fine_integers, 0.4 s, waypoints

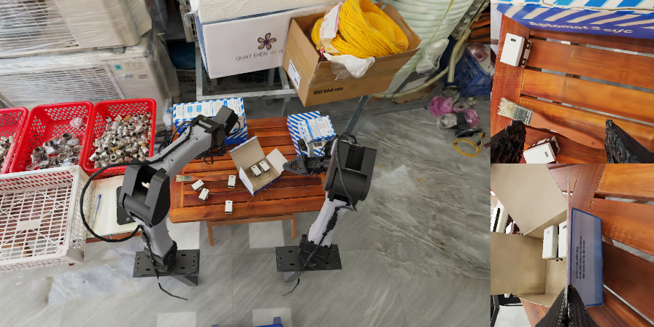R 311 -184 65, 21 85 -48, 34 -52 -78, 1. L 349 99 129, 34 26 -90, 22 -96 -19, 55. Camera -166 -27 983, 48 -1 -88, -3 -100 -1
31114,-18375,6529,-20815,-2390,-4360,136,34942,9889,12926,-28484,-2697,-5476,5533

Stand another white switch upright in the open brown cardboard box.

31124,-18362,6529,-20811,-2389,-4362,0,36982,15459,11769,-28609,-224,-6804,5788
